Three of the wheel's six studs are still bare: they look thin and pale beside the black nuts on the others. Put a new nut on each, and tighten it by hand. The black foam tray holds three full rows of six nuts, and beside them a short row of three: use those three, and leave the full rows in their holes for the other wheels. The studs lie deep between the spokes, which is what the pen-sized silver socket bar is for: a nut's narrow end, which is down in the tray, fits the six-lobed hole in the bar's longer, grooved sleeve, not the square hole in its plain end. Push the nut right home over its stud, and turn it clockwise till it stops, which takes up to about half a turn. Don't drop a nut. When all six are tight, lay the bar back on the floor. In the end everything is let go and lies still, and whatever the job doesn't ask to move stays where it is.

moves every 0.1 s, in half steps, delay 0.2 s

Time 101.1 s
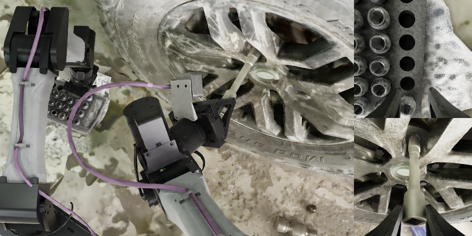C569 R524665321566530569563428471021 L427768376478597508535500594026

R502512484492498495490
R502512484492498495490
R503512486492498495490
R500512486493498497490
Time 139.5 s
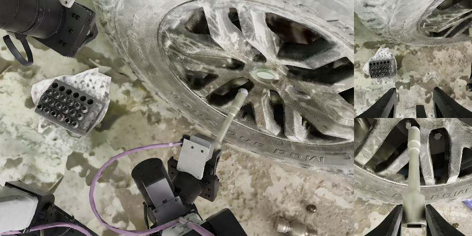C569 R520696308551541576586472457021 L465625335526588539583500445035

R497514528
R491514520498494504490
R485514517498494504490
R484514515498496504490
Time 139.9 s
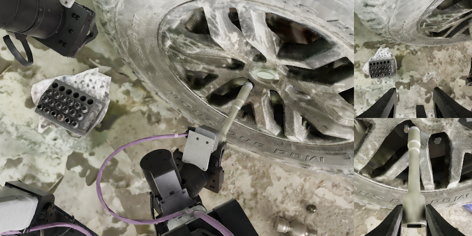C569 R522696311551540576586472457021 L465625335526588539583500445035

R484516513
R485518510497496502490
R487520506497496502490
R491520504497496502490
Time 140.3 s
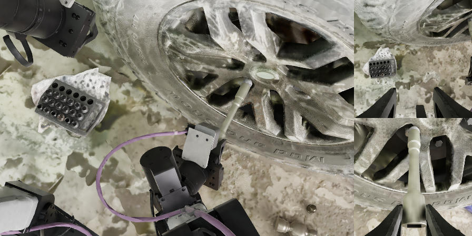C569 R522696313551540576586473457021 L465625335526588539583500445035

R493512504
R495504503
R496498505
hold
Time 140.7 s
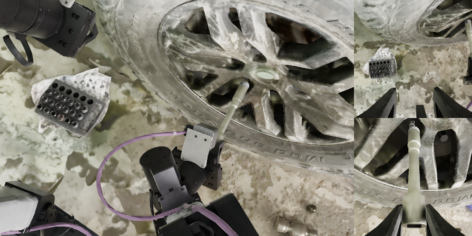C569 R521698313550542576587472459021 L465625335526588539583500445035

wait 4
R499498503
R500498507502500503490
R500498512
R503498515502498506490
R505498516
R509498513500500504490
